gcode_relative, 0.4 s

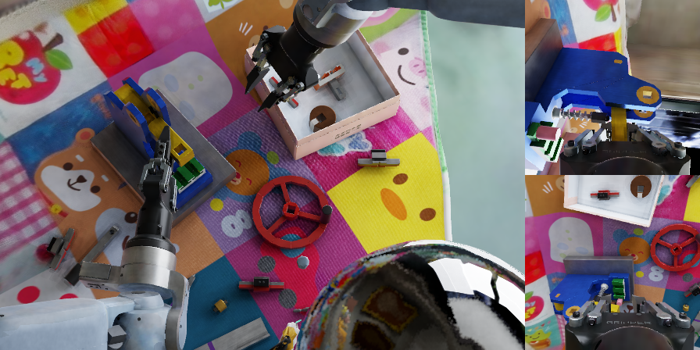R 479 -92 236, 11 41 -90, -95 -21 -21, 29. L 522 36 142, 89 -46 -7, 10 4 99, 20. Camera 33 93 1113, 35 -15 -92, -40 -92 0

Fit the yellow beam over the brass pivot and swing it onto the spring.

T1 G91 G1 X0.0 Y0.0 Z0.0 A0.0 B0.0 C0.0 S29.4
T2 G91 G1 X0.1 Y1.6 Z0.0 A-0.1 B0.1 C0.1 S35.3
